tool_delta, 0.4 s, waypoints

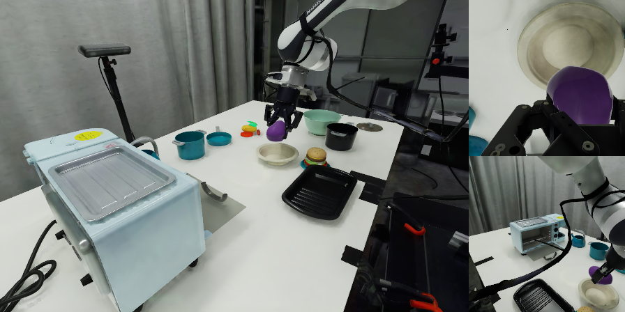R 143 326 777, -26 93 -27, 72 0 -69, 60. Camera 431, -1 46 89, 100 3 0

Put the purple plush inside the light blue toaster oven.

R352503513505474505460
